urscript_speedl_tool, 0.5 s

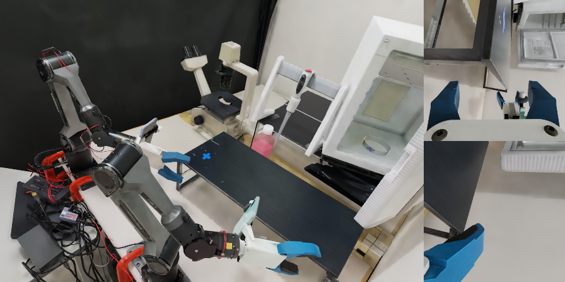R 311 631 351, 98 17 7, 17 -98 1, 84. L -19 635 651, 97 18 -14, 18 -98 -3, 82. Camera 793, 7 61 79, 99 -12 0

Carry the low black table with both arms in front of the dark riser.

halt
